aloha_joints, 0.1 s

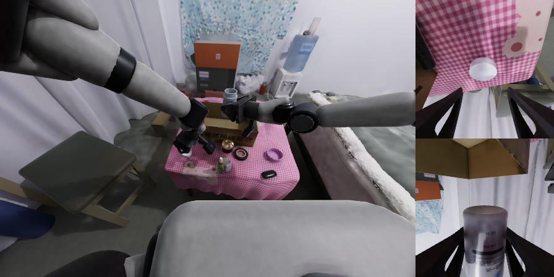R joints -85 59 -98 -118 -102 17 -9, 492 -16 204, 71 66 -25, -68 73 0, 50. L joints -108 31 -115 -110 16 40 -49, 413 158 58, 16 35 -93, -90 43 1, 66. Torso joints 160. Base. Camera 65 59 461, 70 1 -72, 0 -100 -1
[-1.884, 0.542, -2.009, -1.926, 0.281, 0.697, -0.852, 0.74, -1.479, 1.030, -1.706, -2.066, -1.784, 0.288, -0.161, 0.55, 0.160, 0.000, 0.000, 0.000]

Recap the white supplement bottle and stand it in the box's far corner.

[-1.867, 0.548, -2.003, -1.928, 0.268, 0.705, -0.856, 0.74, -1.479, 1.030, -1.706, -2.066, -1.784, 0.288, -0.161, 0.10, 0.160, 0.000, 0.000, 0.000]
